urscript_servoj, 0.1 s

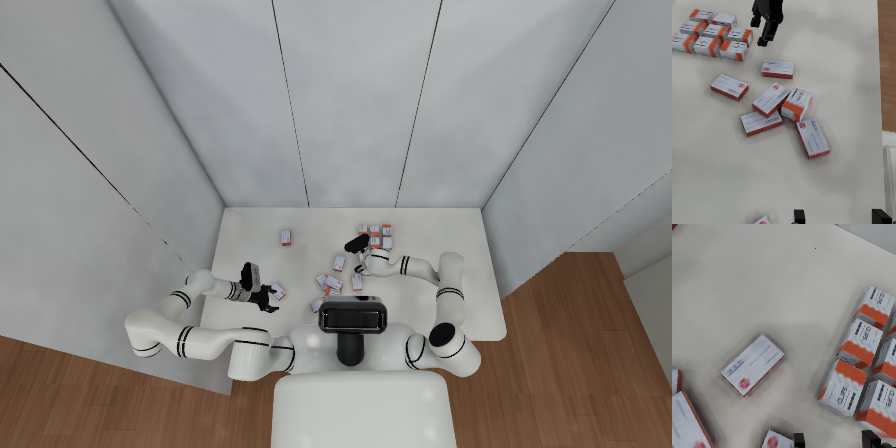R joints 60 99 -142 -82 -135 -69 225, 402 -73 82, 35 9 -93, 50 -86 11, 51. L joints -10 -46 128 97 54 51 -94, 241 267 159, 11 -53 -84, -98 -20 0, 59. Camera -159 16 1396, 50 2 -87, -1 -100 -2
servoj([1.0457, 1.7258, -2.4755, -1.4302, -2.3594, -1.2026, 3.9245]) # right
rq_move(34) # right
servoj([-0.1667, -0.8040, 2.2415, 1.6866, 0.9502, 0.8847, -1.6364]) # left
rq_move(3) # left

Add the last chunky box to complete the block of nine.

servoj([1.0680, 1.7336, -2.5053, -1.5073, -2.3701, -1.2295, 3.9099]) # right
rq_move(26) # right
rq_move(0) # left
